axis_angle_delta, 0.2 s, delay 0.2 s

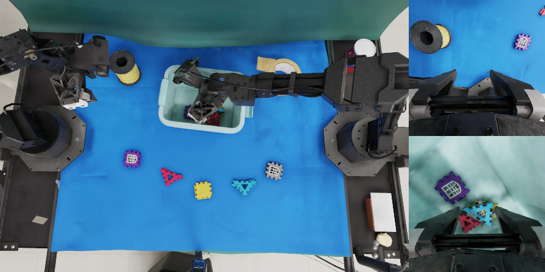R 110 -8 31, 7 6 -100, 76 -65 2, 60. L 103 296 185, 2 -20 -98, -99 -15 1, 60. Camera -158 20 819, 21 -2 -98, 1 -100 2

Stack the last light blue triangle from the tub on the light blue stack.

right position: 0.1 0.0 0.0; rotation: 0.53 0.04 -0.85 0.2; gripper: 4.6
left position: 0.0 0.0 0.0; rotation: 0.58 -0.72 0.38 0.1; gripper: 6.1
